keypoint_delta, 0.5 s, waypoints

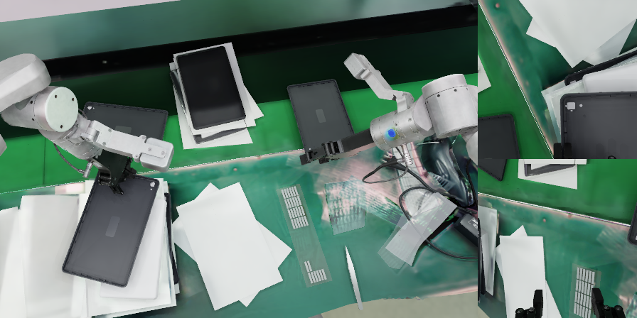R 149 728 304, -65 76 1, 73 62 28, 50. L -208 733 275, 24 97 -1, -23 5 -97, 2. Camera 852, 0 92 38, 100 0 0

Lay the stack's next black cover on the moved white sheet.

R501498502496497499503503502 L500486502502499504500500496
